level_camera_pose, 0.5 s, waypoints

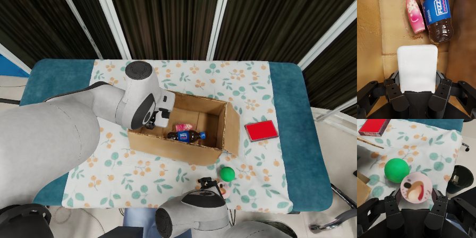R 148 783 1, 58 79 22, 35 0 -94, 57. L -104 738 291, 0 100 -1, -18 -1 -98, 66. Camera 839, -1 93 36, 100 1 0
R537696250558579522535500406057 L474684323500600499482499402066

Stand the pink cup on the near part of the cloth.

R537696250558579522536500407080 L475701324500600500482500402026
